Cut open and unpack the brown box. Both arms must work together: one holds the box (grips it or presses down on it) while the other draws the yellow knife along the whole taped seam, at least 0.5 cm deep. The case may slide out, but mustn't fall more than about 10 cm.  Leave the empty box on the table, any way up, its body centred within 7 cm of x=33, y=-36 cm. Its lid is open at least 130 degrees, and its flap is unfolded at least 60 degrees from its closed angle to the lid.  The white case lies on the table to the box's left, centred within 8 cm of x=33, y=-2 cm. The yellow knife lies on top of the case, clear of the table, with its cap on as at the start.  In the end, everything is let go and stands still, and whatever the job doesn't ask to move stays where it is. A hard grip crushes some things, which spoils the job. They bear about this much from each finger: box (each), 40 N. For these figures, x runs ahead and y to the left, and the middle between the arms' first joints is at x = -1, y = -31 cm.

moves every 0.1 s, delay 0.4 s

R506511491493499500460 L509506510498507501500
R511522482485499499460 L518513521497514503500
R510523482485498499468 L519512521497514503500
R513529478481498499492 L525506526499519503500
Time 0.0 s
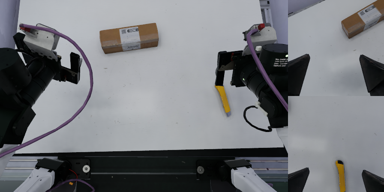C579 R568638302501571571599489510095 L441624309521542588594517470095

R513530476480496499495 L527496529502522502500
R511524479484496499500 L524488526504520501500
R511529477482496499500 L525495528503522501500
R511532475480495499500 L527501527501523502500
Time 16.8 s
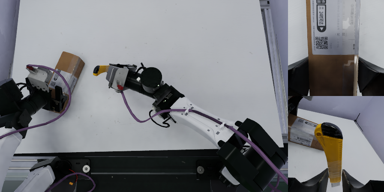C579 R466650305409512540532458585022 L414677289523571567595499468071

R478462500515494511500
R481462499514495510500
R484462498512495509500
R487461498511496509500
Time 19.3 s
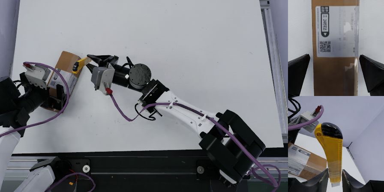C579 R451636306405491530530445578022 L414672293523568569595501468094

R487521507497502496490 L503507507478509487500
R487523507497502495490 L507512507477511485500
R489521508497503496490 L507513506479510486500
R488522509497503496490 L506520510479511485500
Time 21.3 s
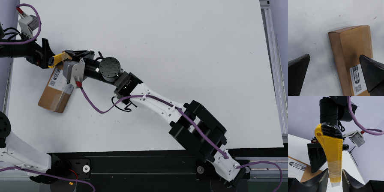C579 R432642313405492530529443577022 L412670323558571538579462451094

R497522505498502497490 L493538472484500505500
R498522504498502497490 L492540471483500506500
R498521504498502497490 L491543470482500507500
R498519504498502498490 L491544469482500507500
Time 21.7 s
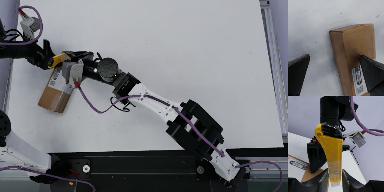C579 R431644313405493530529443577022 L412672323558572537579462452094

R498518504498502498490 L492543470482500507500
R498517504499502498490 L492543470482500507500
R498515504 L491543470482500507500
R498513503 L491543470482500507500
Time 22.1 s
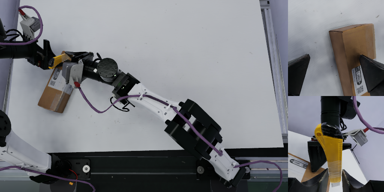C579 R430646313405494530528443577022 L412672323558572537579462452094

R498513503 L492543470482500507500
R499512503 L492543470482500507500
R500509502 L492543470482500507500
R500503502 L491543470482500507500
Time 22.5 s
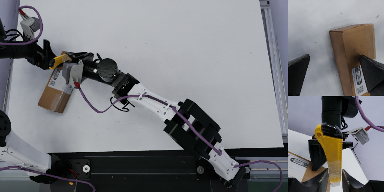C579 R430647313405494530528443577022 L412672323558572537579462452094

R501498501 L491543470482500507500
R500496500 L491543470482500507500
R500497500 L492543470482500507500
R500497500 L492543470482500507500
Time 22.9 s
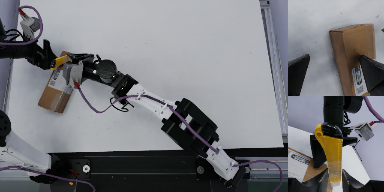C579 R430651314405496532528443577022 L412672323558572537579462452094

R500498500 L492543470482500507500
R500498500 L491543470482500507500
R500498500 L492543470482500507500
R500498500 L492543470482500507500
R501498500 L491543470482500507500
L491543470482500507500
L491543470482500507500
R500498500 L492543470482500507500
L492543470482500507500
L491543470482500507500
L492543470482500507500
L492543470482500507500
L492543470482500507500
R501501500 L491543470482500507500
R501504500 L491543470482500507500
R501506499 L492543470482500507500
R501510499 L492543470482500507500
R501511499 L492543470482500507500
R501513499 L492543470482500507500
R501514499498500498490 L491543470482500507500
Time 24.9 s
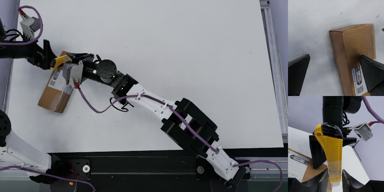C579 R430650314405495532529443577022 L411672323558572537579462452094

R501515499498500498490 L491543470482500507500
R501515499498500497490 L491543470482500507500
R501515499498500497490 L491543470482500507500
R501515499498500497490 L492543470482500507500
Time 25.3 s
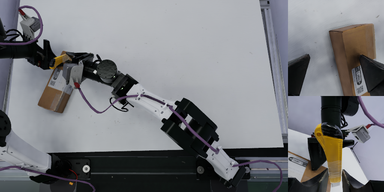C579 R430649314405493532530443576022 L411672323558572537579462452094

R501515499498500497490 L492543470482500507500
R501514499498500498490 L492543470482500507500
R501510499 L491543470482500507500
R501505500 L491543470482500507500
L492543470482500507500
R500497500 L492543470482500507500
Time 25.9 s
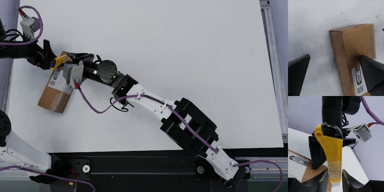C579 R430651314405494532529443577022 L411672323558572537579462452094

R500496500 L491543470482500507500
R500497500 L492543470482500507500
R500496500 L492543470482500507500
R500497500 L491543470482500507500
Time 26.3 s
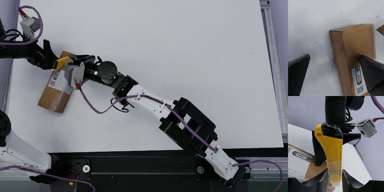C579 R430653314405496532529443577022 L411672322558573537579461452094

R500497500 L492543470482500507500
R500497500 L492543470482500507500
R500497500 L492543470482500507500
R500497500 L492543470482500507500
R500497500 L491543470482500507500
R500497500 L492543470482500507500
R500497500 L492543470482500507500
R500497500 L492543470482500507500
R500497500 L492543470482500507500
R499497501 L491543470482500507500
R499498501 L491543470482500507500
R499499501 L492543470482500507500
R499500501 L492543470482500507500
R499500501500500500490 L492543470482500507500
R499501501 L492543470482500507500
R499502501 L491543470482500507500
R499505501499500499490 L491543470482500507500
R499508501 L491543470482500507500
R499510501 L492543470482500507500
R499512501498500498490 L492543470482500507500
R499514501 L491543470482500507500
R499517501498500497490 L491543470482500507500
R499517501498500497490 L492543470482500507500
R499517501498500498490 L492543470482500507500
R499516501498500498490 L492543470482500507500
R499514501 L492543470482500507500
R499513501 L491543470482500507500
R499512501 L492543470482500507500
R499511501 L492543470482500507500
R499510501 L492543470482500507500
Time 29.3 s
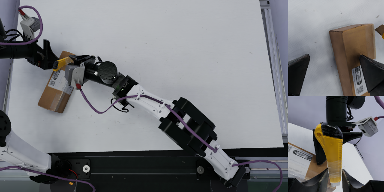C579 R430654314405497532528443577022 L411672322558573537579461452094

R499505501 L492543470482500507500
L492543470483501507500
L492543470483501507500
R499498500 L492543470483501507500
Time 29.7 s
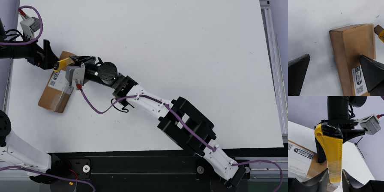C579 R430657314405497532528444578022 L411672322558573537579461453094

R500498500 L491543470483501507500
R500497500 L491543470483501507500
R500497500 L492543470483501507500
R500497500 L492543470483501507500
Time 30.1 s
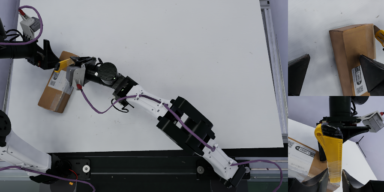C579 R430658314405498532527444578022 L411672322558573537579461453094

R500497500 L492543470483501507500
R500497500 L492543470483501507500
R500497500 L492543470483501507500
R500497500 L491543470483501507500
R500497500 L491543470483501507500
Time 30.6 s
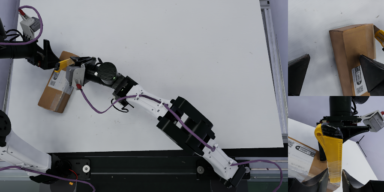C579 R430658314405499532527444578022 L411672322558573537579461453094

R500497500 L492543470483501507500
R500497500 L492543470483501507500
R500497500 L492543470483501507500
R500497500 L492543470483501507500
R499500498501501501490 L492543470483501507500
R498502495502502502490 L492543470483501507500
R496503488502502503490 L491543470483501507500
R494503481503501503490 L492543470483501507500
R492504474502500502490 L492543470483501507500
R490504468 L491543470483501507500
R489504464501497501490 L492543470483501507500
R487503459501496500490 L492543470483501507500
R486501456501495500490 L492543470483501507500
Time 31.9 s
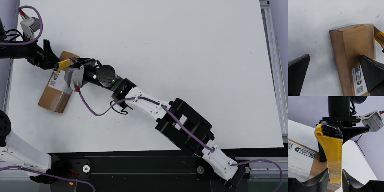C579 R429658313407497536531444577022 L411672322558573537579461453094

R485501453500494499490 L492543470483501507500
R484501452500494499490 L492543470483501507500
R485501452499493499490 L492543470483501507500
R484501451499493499490 L492543470483501507500
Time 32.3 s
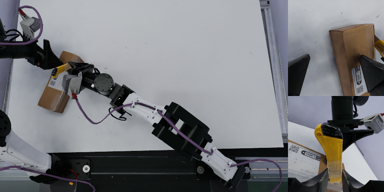C579 R428659309408495539535443574022 L411672322558573537579461453094

R484501450499492500490 L492543470483501507500
R485501452499493500490 L492543470483501507500
R486501452499493500490 L492543470483501507500
R485501450499492499490 L492543470483501507500
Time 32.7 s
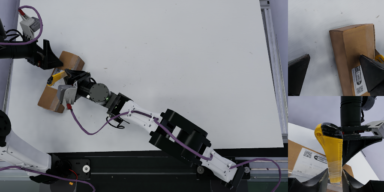C579 R425659301409495540535442574022 L411672322558573537579461453094

R485501448499492499490 L493543470483501507500
R486501452499493499490 L493543470483501507500
R489501457499494499490 L493543470483501507500
R490501458499494499490 L493543470483501507500
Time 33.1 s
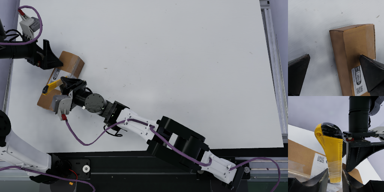C579 R422659294409495540535442573022 L411672322558573537579461453094

R490501457499495499490 L493543470483501507500
R492500461499496499490 L493543470483501507500
R493500464499497499490 L492542470483501507500
R492500463499497499490 L492542470483501507500
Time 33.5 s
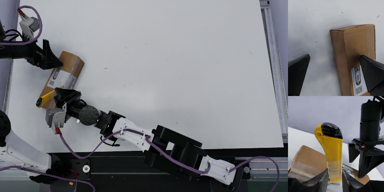C579 R417659283408495538533442574022 L411672322558573537579461453094

R492500463500497499490 L492542470483501507500
R502500475495497499490 L492542471483501507500
R510499484490497499490 L492542471483501507500
R519498495486498499490 L493542471483501507500
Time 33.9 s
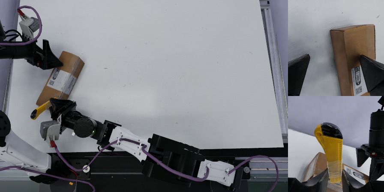C579 R414659274407495536532443575022 L411672322558572538579461454094

R524492504484499501490 L493542471483501507500
R524497505482499500490 L491541472484502508500
R523502508481500500490 L490541473484502509500
R522508509480500499490 L489541473485502509500
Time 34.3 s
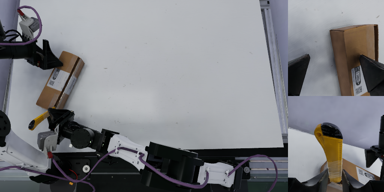C579 R413661267406498535530446578022 L411672322558572537579460454094

R521511510480500500490 L489540473485502509500
R521512511480500500490 L489540473485502509500
R520510510481501501490 L490540474485502509500
R523491505482504504490 L490540474485502509500
